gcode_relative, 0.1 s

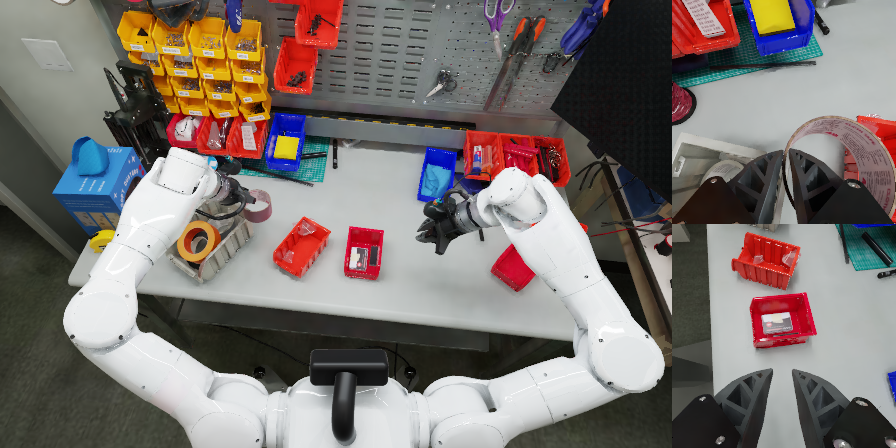R 433 -189 234, 23 47 -85, 94 -33 8, 15. L 573 270 195, 47 -21 -86, -39 -92 1, 5. Camera -100 27 1089, 55 -1 -84, 0 -100 1

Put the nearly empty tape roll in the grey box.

T1 G91 G1 X0.0 Y0.0 Z0.0 A0.0 B0.0 C0.0 S15.7
T2 G91 G1 X0.8 Y14.2 Z0.8 A0.2 B0.2 C2.3 S0.0
